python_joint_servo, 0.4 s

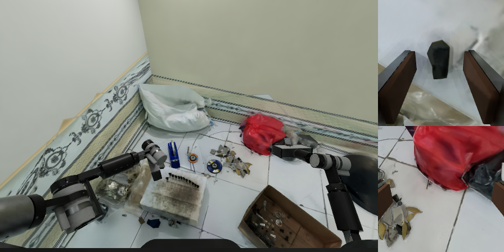R joints 111 -77 -86 -77 17 53 -9, 696 -475 277, 72 0 -69, 1 -100 2, 74. L joints -121 -102 146 -38 -20 67 21, 608 191 119, 0 0 -100, -93 -38 0, 35. Torso joints 203. Base. Camera 134 -1 1072, 67 1 -75, 0 -100 -1
right.servo_j([1.932, -1.338, -1.507, -1.336, 0.299, 0.918, -0.165])
right.gripper.move(0.074)
left.servo_j([-2.107, -1.785, 2.551, -0.668, -0.356, 1.175, 0.372])
left.gripper.move(0.035)
torso.move(0.203)
base.move(0.000, 0.000, 0.000)

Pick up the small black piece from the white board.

left.servo_j([-2.107, -1.785, 2.551, -0.668, -0.356, 1.175, 0.373])
left.gripper.move(0.002)
